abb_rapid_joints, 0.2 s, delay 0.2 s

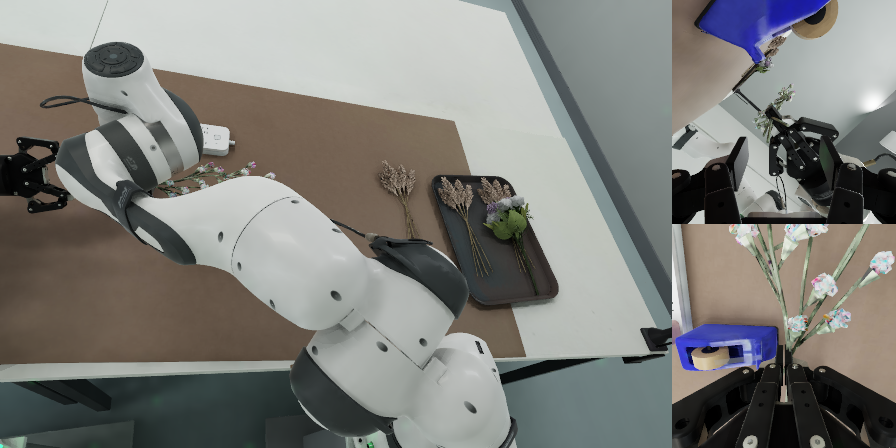R joints 87 37 -47 -85 22 117 123, 464 140 125, 15 0 -99, -98 -11 -15, 4. L joints 13 15 -2 -138 -83 86 18, 468 257 126, 13 -99 1, 71 10 70, 62. Camera -36 -5 851, 49 -27 -82, -8 -96 27
T_ROB_R: MoveAbsJ [87.0,37.0,-47.2,-85.4,22.0,117.3,122.5], vmax, fine, tool0;
T_ROB_R: g_MoveTo 4.1;
T_ROB_L: MoveAbsJ [12.9,15.4,-2.2,-138.0,-83.1,86.3,17.7], vmax, fine, tool0;
T_ROB_L: g_MoveTo 62.1;

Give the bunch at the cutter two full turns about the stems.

T_ROB_R: MoveAbsJ [83.9,38.9,-45.7,-80.7,23.7,114.3,121.8], vmax, fine, tool0;
T_ROB_R: g_MoveTo 0.5;
T_ROB_L: MoveAbsJ [13.4,14.4,-2.7,-138.9,-82.3,86.4,76.2], vmax, fine, tool0;
T_ROB_L: g_MoveTo 61.3;
